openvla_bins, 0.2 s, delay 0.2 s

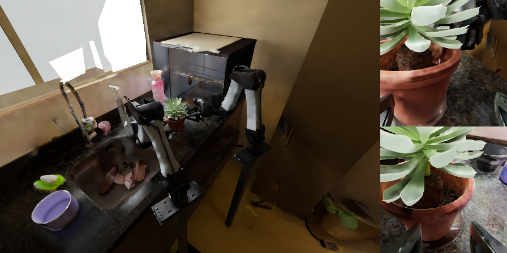R -9 -70 1009, -97 16 18, 3 -65 76, 49. L -116 4 944, 78 -36 52, 63 45 -63, 98. Camera 661, 0 -79 -62

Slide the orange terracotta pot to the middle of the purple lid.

128 128 128 128 128 128 125 128 128 128 128 127 128 255
